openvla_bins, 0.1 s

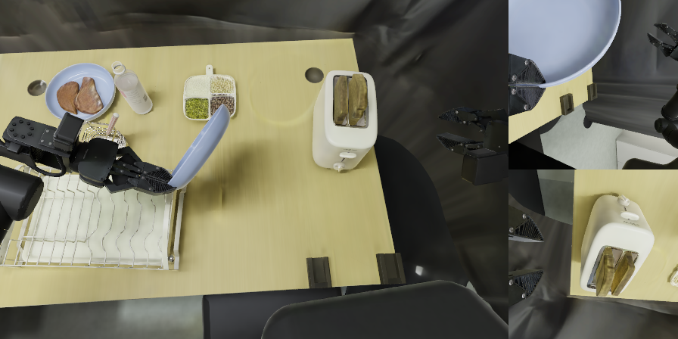R 387 -92 619, -22 -33 92, -12 -92 -36, 35. L -164 31 596, 88 33 35, -19 90 -39, 4. Camera 844, 0 -33 -94

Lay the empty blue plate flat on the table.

118 123 129 131 139 111 80 143 134 141 137 117 139 0
